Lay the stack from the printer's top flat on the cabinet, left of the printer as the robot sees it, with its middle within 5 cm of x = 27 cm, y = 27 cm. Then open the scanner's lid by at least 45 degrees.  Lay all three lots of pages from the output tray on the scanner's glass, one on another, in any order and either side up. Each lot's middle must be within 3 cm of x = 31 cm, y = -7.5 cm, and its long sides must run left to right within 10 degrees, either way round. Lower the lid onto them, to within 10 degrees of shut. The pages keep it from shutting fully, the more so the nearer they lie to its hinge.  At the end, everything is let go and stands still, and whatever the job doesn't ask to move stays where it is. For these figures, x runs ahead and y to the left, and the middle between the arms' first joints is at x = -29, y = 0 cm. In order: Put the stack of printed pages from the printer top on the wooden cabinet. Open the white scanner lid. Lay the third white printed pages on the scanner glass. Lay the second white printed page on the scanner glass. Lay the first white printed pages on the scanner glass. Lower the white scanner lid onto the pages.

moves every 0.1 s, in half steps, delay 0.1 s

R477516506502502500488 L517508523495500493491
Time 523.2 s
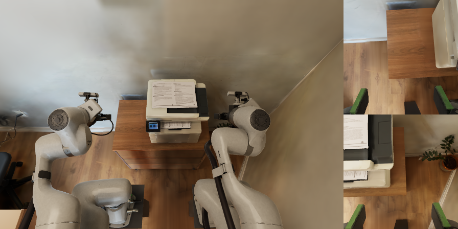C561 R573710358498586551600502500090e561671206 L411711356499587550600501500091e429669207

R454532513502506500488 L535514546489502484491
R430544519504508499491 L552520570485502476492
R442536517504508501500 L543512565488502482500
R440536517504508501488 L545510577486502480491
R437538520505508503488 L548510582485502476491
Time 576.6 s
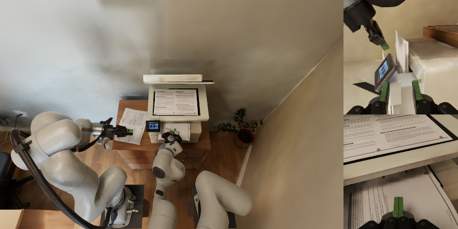C561 R509773364524548584596501472000e508703209 L442773358598519502481598498036e395656300

R512482475488500500500 L516524466504492491500
R511480482490502502500 L517524470504494491500
R512482486492502501500 L516522475504494491500
R512484488492502501500 L514520479505496493500
R512486490492502501500 L513520481505496493500
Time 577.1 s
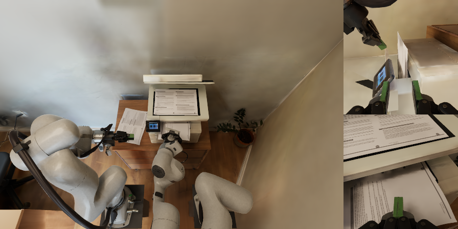C561 R509770362524553582596500472000e514699206 L444776353599514507486599498036e393657300

R514486489494502501500 L511518484503496495500
R514488489494502501500 L509518484503496495500
R515488491494500501500 L509516484503496495500
R515492493 L506512489505496495500
R515496493e511494496 L505510493505498495500
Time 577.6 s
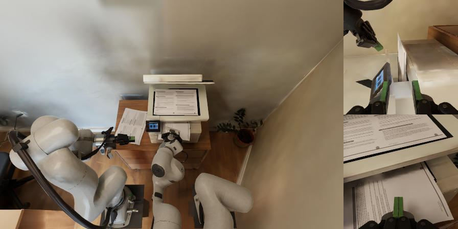C561 R509767361524555580596500472000e516698205 L445778350599512509489599497036e391659301

R515500493e507496497 L503508495
R513500495 L504506497
R511498496 L502506498
R510498498 L502504500
R508498499 L502504500
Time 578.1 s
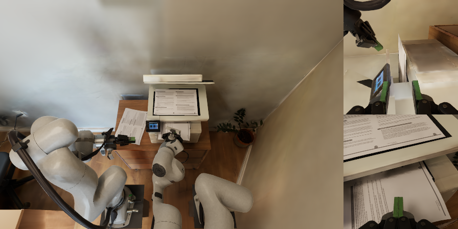C561 R510768360524555580596500472000e517698205 L445778350599511509489599499036e390659301

R504498499
hold
hold
hold
hold
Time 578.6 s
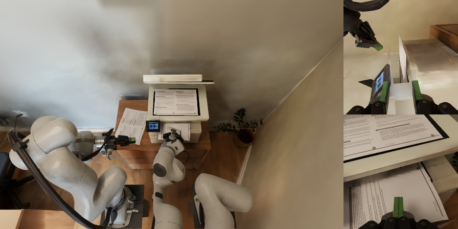C561 R510767360524556580596500471000e518696205 L446779349599510509490600500036e390660302

hold
R509476504492496501500
R520448508486492503500
R529426511480490504500
R523450506482492503500
R523454504480490504500 L528504499498498500500
R525448505480488502500 L557506497500496498500
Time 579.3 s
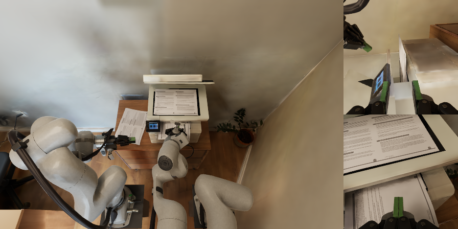C561 R514756362518563576597501476000e522687206 L446779350599510510490600500036e390660302

R529430511480486502500e542456504 L586510492499496496500
R522446508486488501500e527476501 L575510488
R519440513486488499500 L579512485500498498500
R516432517486486499500 L581512487502496498500
R515412524486484499500 L591512487501496496500
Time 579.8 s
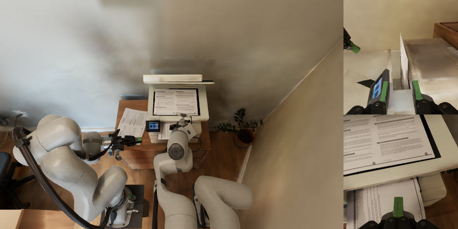C561 R519746364510572568599501484000e529679208 L458780350599507514493600499036e391661305

R510400529486478499500 L599512485501496496500
R506394533487474496500 L603514485501496496500
R505394536489472496500 L603514485501496496500
R503398540489472496500 L601514485501496496500
R502400544489472496500 L599514485499496494500
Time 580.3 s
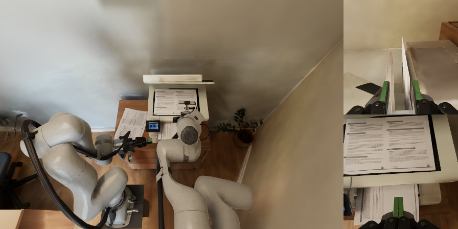C561 R520728368498578562600502502000e533673211 L476782350598504518496600500036e393664311

R503400548487472494500 L599514485499496494500
R506426542491482494500 L571512487e515522538
R508452533495490495500 L573512486502492498500e517524537
R511476524497498493500 L579512489502488498500
R511488516499502492500 L575510486502488498500
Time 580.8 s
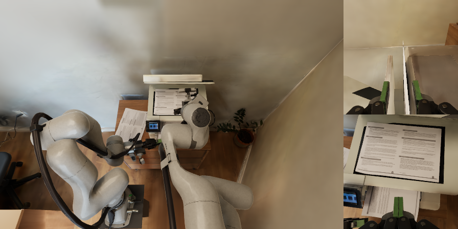C561 R519717372488582556599503516000e536666217 L492784349597500525500600500036e395670319

R512488512500504492500 L580508483500478500500
R514486512500504492500 L580508483498468500500
R512486510501506494500 L582506480498460502500
R507490507501504496500 L579504477498462502500
R503496504 L561500480500470500500
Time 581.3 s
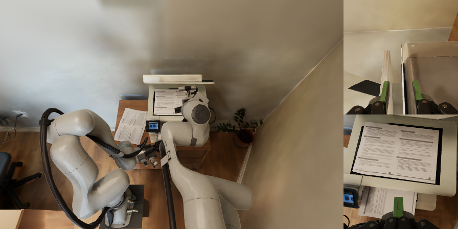C561 R521715373491582557599500516000e536665218 L505786348590502544499600499036e397675325

L550498486500472498500
L541498492500474498500
L537496493500474498500
L535494491502478498500
L527494491502484498500
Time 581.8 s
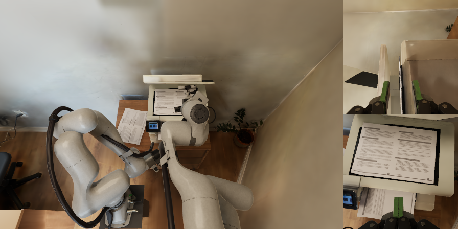C561 R520716374492582557599499515000e535665219 L512786347581502558499600498036e398684332

L524494496500478498500
L522492498500468500500
L520490496500472500500e491570530
L517492495498468498500e488592533
L510492500498460498500
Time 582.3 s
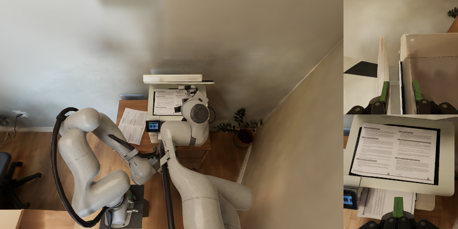C561 R520716374492582557599499515000e535665218 L515786348571503571498600497036e398695338

Re491506498 L507492503496454499500
Re491506498 L508494500496452499500
L511496496496466499500e492632524
L511498494496480499500e488598512
L506498501498488498500
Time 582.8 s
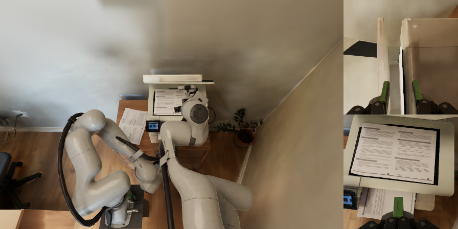C561 R520716374493582557599499515000e534665218 L516786348552505585499600495036e398712343

L501494508500492498500
L500490510
L501488508
L503488504
L502490502
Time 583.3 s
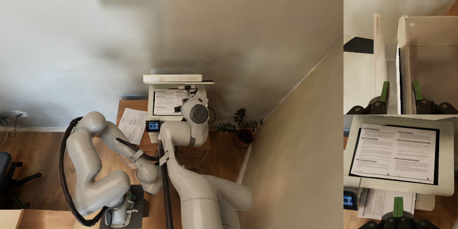C561 R520715373492582557599500514000e534666218 L516786349549506587500600494036e396718343

L502492500
L502494498
L502496498
hold
hold
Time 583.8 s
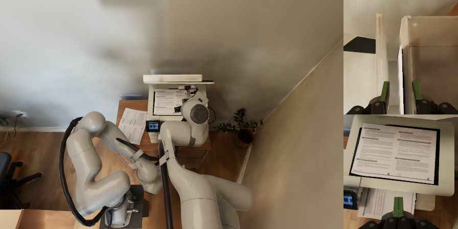C561 R520716373492582557599499515000e534666218 L516785349549505587500600494036e396718343

hold
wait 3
L506504523
L515508548
L521508559e471520489
L527510558e467530488
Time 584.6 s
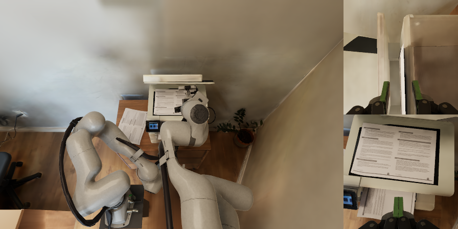C561 R520716373492582557599499515000e534666218 L517785353549503587500600496036e395719342

L526510550
L526508542
L523508526e482530493
L521508514e489522496
L515508505
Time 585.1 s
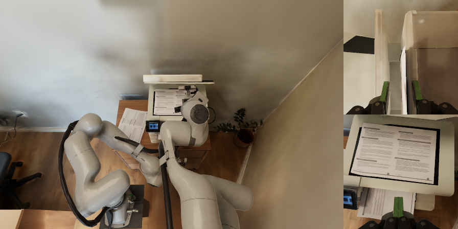C561 R520716373492582557599499515000e534666218 L520785360548503588501600496036e392722341

L511506502
L511504502498504500465
L509504502498504500465
L507502505498504500468
L505502503498502500478
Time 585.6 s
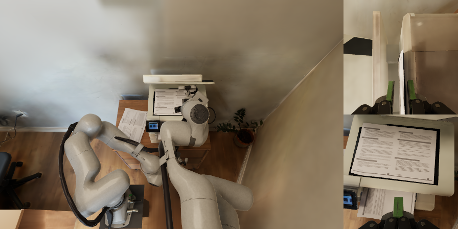C561 R520716373492582557599499515000e534666218 L521786360549504587500600495007e391724341

L502500502500500500489
hold
hold
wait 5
L500492488504500501499
L499482476508500500499
